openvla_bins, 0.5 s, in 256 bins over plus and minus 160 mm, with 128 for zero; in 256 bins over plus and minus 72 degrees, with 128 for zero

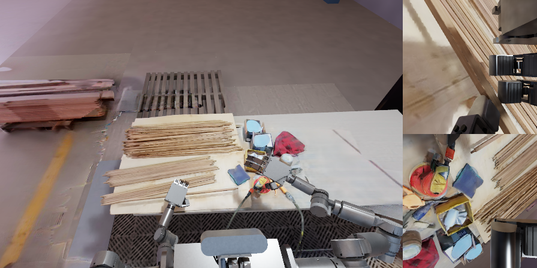R 317 207 1131, -14 34 93, 46 85 -25, 124, tips -60 -28 152, -102 -168 146, -78 -189 142, -5 -90 64. L -119 354 1290, -1 49 87, -9 -87 48, 6, tips -57 97 113, -56 112 111, -26 119 111, -11 105 32. Camera 1239, -1 -67 -74

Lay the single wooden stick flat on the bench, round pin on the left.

128 128 128 128 128 128 255 128 128 128 128 128 128 128 128 128 128 128 128 117 110 99 128 133 134 9 128 128 128 128 128 128 128 129 129 128 128 128
